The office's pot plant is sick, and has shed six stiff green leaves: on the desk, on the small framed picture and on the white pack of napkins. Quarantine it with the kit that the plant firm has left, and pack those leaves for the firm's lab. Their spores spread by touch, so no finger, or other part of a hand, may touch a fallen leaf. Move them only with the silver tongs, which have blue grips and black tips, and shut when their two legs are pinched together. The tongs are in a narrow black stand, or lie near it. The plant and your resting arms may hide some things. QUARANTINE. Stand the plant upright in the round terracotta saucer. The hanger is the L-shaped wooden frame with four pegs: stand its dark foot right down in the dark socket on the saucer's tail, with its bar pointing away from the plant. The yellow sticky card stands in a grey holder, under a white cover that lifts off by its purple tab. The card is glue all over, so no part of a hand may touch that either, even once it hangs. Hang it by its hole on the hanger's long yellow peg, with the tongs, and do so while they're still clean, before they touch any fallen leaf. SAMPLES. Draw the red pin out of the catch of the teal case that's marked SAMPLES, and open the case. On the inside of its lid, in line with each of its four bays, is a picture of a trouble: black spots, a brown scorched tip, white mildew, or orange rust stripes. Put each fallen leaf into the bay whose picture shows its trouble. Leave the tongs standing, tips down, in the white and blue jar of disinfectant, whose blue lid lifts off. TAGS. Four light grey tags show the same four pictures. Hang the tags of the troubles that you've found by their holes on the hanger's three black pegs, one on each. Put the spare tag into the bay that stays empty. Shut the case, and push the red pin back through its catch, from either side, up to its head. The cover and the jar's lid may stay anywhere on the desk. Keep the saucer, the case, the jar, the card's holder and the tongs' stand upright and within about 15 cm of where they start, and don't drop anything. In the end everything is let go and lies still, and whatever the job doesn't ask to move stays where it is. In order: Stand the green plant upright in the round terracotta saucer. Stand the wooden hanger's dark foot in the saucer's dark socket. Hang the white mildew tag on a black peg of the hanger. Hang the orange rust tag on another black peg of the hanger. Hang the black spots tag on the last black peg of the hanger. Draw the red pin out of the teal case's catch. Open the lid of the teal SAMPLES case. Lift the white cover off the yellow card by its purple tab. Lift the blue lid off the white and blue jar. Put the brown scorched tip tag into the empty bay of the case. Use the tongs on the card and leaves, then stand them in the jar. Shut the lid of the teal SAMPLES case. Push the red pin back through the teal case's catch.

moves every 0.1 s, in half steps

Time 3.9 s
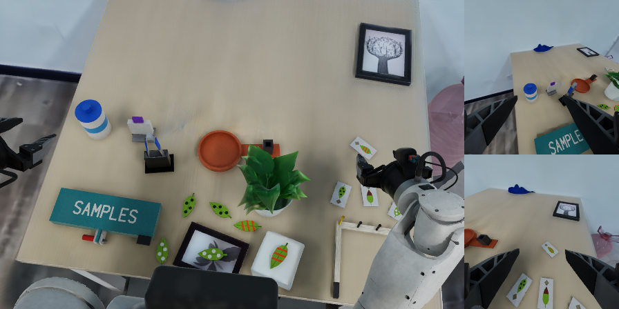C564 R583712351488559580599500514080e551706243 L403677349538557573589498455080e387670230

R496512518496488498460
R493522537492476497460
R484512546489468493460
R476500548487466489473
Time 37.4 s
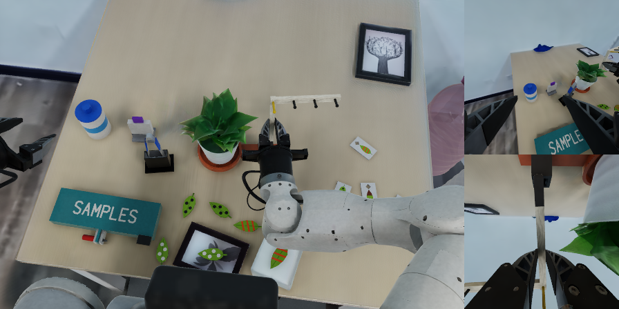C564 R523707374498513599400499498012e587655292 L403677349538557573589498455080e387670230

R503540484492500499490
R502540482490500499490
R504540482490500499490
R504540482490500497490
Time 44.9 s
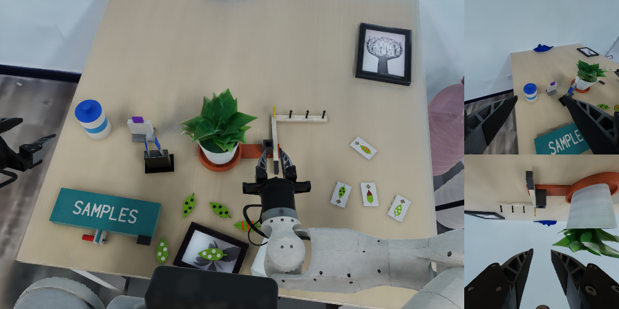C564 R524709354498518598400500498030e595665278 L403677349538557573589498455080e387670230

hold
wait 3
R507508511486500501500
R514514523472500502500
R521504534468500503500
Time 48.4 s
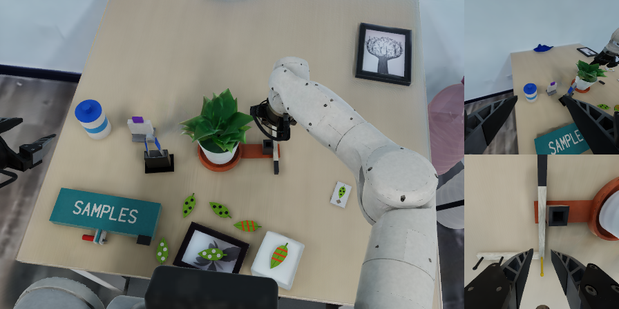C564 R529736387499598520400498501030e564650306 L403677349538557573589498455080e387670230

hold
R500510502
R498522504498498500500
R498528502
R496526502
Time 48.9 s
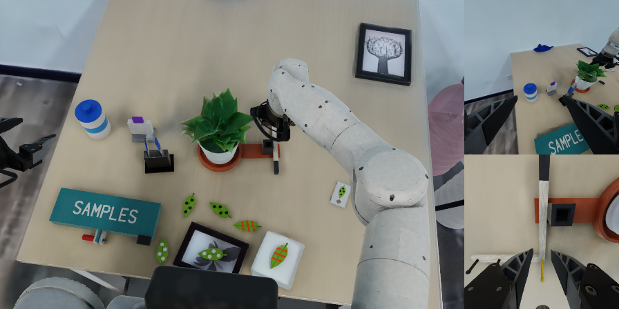C564 R529739388498598520400498500030e562651307 L403677349538557573589498455080e387670230

R498524502
R498524502
R498520502e478498506
R496518500e480496506
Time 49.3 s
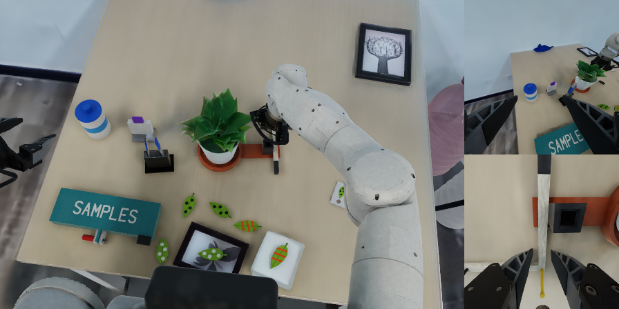C564 R529744388498598519400498500030e558653307 L403677349538557573589498455080e387670230

R501506506
R498504504
R500504502
R498504500
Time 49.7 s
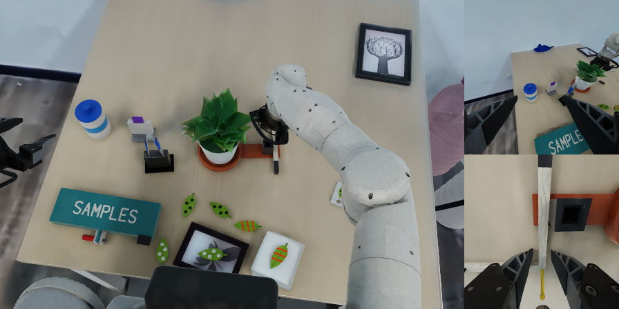C564 R529745389498598520400499500030e557653307 L403677349538557573589498455080e387670230

R498502500500500500470
R500502500500500500470
R500502500500500498484
R500502500500500498490
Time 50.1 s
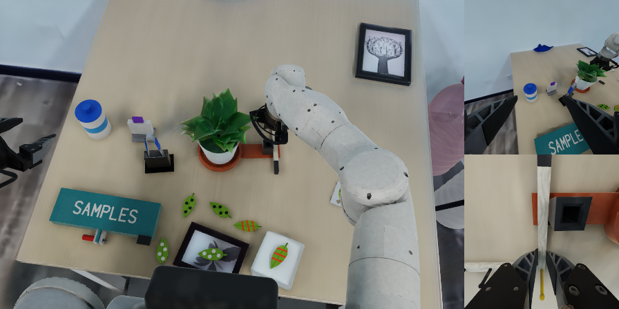C564 R529745389499598520400499500012e557653307 L403677349538557573589498455080e387670230

R500502500500500500490
R500502498500500500490
R504486498
R506470498
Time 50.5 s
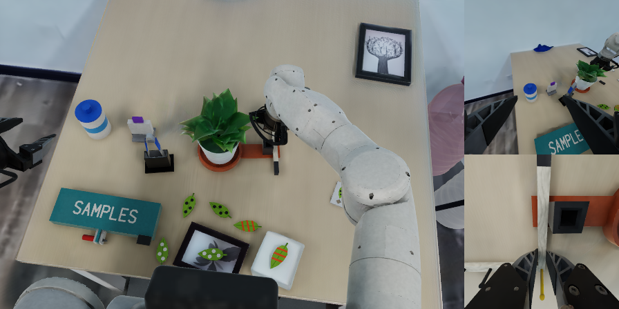C564 R529744388499598519400499500012e558652307 L403677349538557573589498455080e387670230

R516458503
R524456504e526462502
R518472504e516470503
R511482511
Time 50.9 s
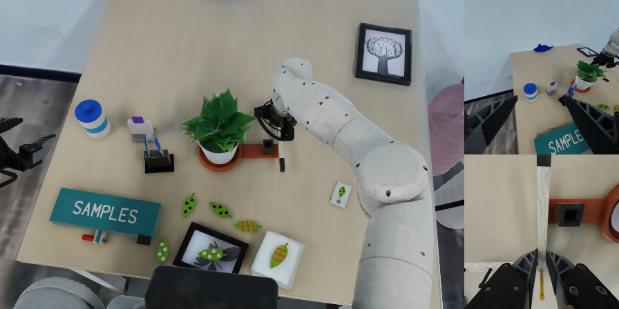C564 R532738388499598519400499500012e562647307 L403677349538557573589498455080e387670230

R501492506
R500496504
R500496504
R500496504
R500496502
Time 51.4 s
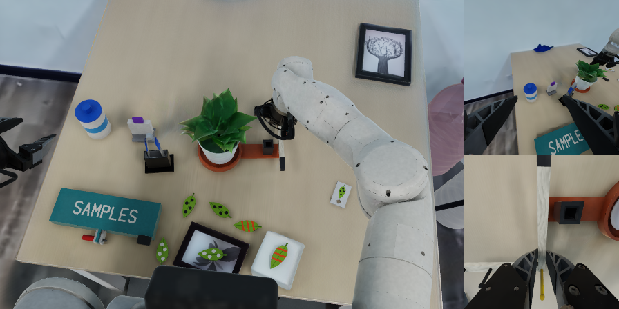C564 R532738389499598519400499500012e562647307 L403677349538557573589498455080e387670230

hold
hold
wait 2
R517496483498504500490
R535490465496506500490
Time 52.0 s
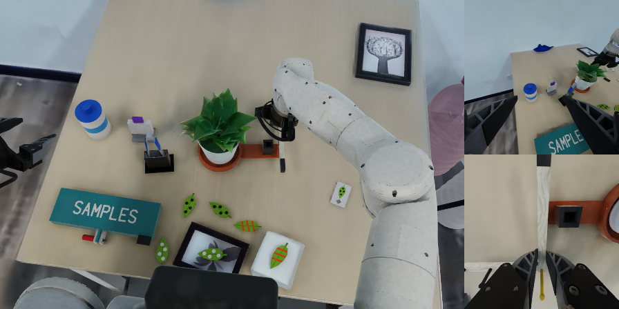C564 R533737386499598518400499501012e565646306 L403677349538557573589498455080e387670230

R540486450
R538484445498506502490
R525488436500506502490
R519490434
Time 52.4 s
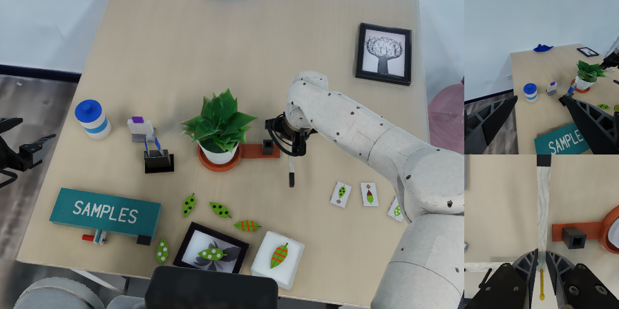C564 R538735374499598518400499504012e579642301 L403677349538557573589498455080e387670230

R506498429502502500490
R500502430504504500490
R492512428506502499490
R488518433508502497490
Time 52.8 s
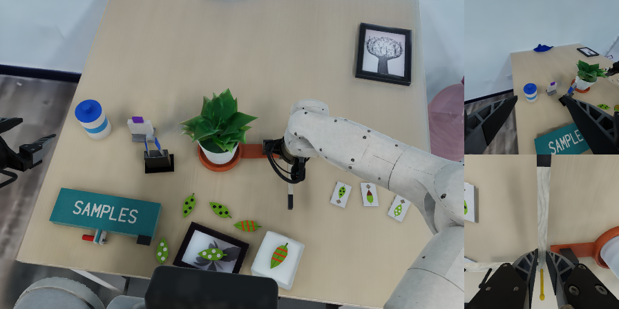C564 R537736361501597523400499507012e588641295 L403677349538557573589498455080e387670230

R487526439508500497490
R484532447508500499490
R491534467
R497532482
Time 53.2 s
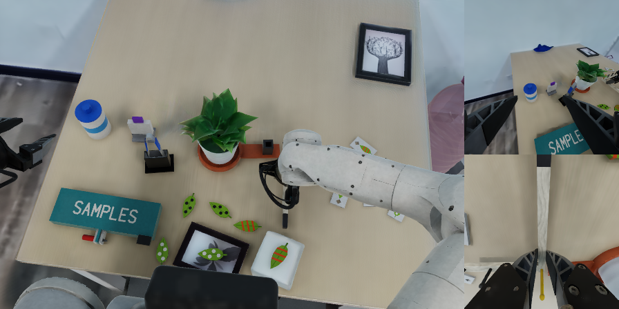C564 R535741353502596527400500507012e590644292 L403677349538557573589498455080e387670230

R500524496
R498520498e498520498
R498514498e500516496
R500512496
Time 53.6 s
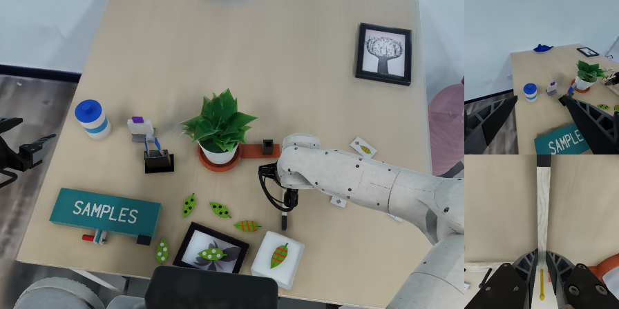C564 R534744353502596527400500507012e590646292 L403677349538557573589498455080e387670230

R502508498
R500506500
R500504500500498500514
R498502500500498500514
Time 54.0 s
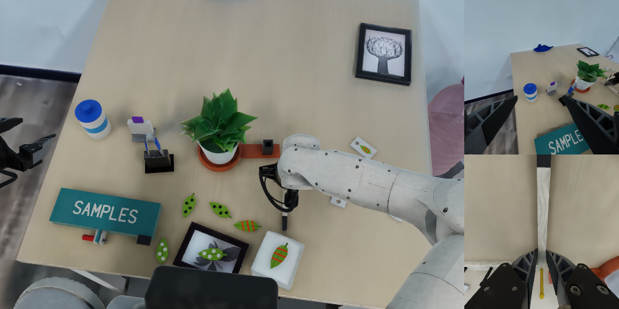C564 R535745353501596527400500507018e590647292 L403677349538557573589498455080e387670230

R500502498500500500511
hold
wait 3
R500498496488500501500
R499498492476500502500
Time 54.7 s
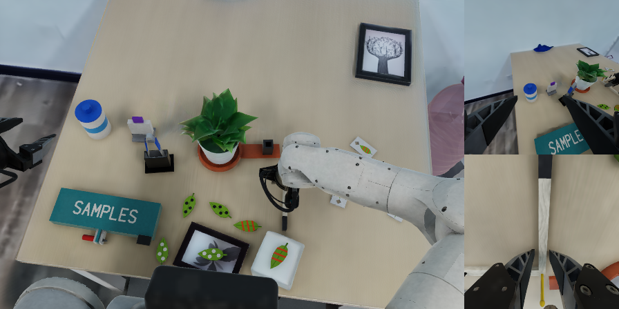C564 R535746351501598520400500507024e589647293 L403677349538557573589498455080e387670230

R498490500472500502500
R496490498470500503500
R496492498470500501500
R496498496470500501500
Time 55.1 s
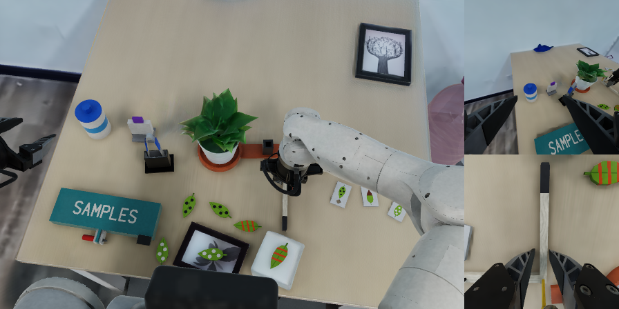C564 R535745348500600497400500507024e584646297 L403677349538557573589498455080e387670230

R494500501478500502500
R494502502484500501500
R496502498486500501500
R498502498490500501500
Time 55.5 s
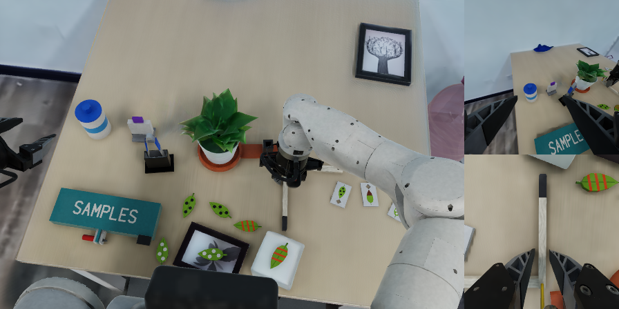C564 R535745348499599485400500507024e578646300 L403677349538557573589498455080e387670230

hold
R498502500496500500500
R498500498498500500476
R498500500500500500476
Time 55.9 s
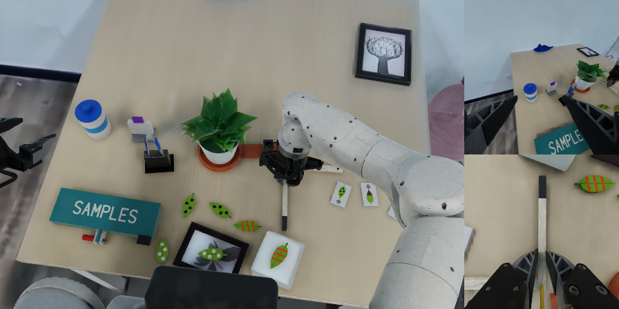C564 R534746348499598483400500507012e577647301 L403677349538557573589498455080e387670230

R500500500500500500489
R502500502500500500490
R500500500500500500490
R500488500
